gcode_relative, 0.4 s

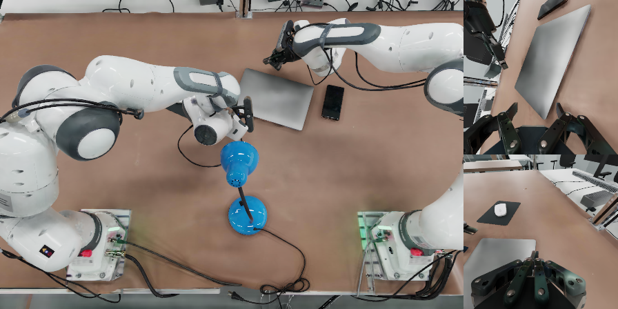R 671 -90 81, 21 65 -73, 95 -30 1, 0. L 489 26 47, 66 -29 -69, -74 -14 -65, 85. Camera -48 40 1036, 32 1 -95, 0 -100 -2

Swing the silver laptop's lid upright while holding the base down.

T1 G91 G1 X3.7 Y7.3 Z-9.8 A-0.1 B-0.1 C-0.4 S0.0
T2 G91 G1 X1.8 Y-0.5 Z-1.7 A0.0 B-0.3 C0.2 S84.3
